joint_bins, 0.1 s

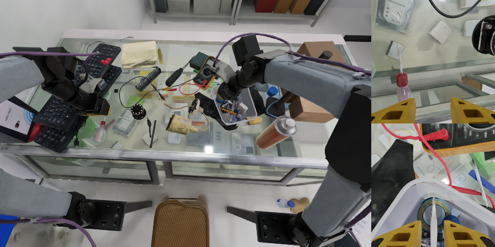R joints 21 121 91 -37 -10 -31, 447 -108 71, 31 30 -90, 80 -60 7, 16. L joints 9 101 71 -58 12 10, 322 329 85, 7 -19 -98, -2 -98 19, 28. Camera 67 4 585, 42 4 -91, 6 -100 -2

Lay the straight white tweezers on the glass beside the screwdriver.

128 129 128 129 128 128 44 128 128 128 128 128 128 75
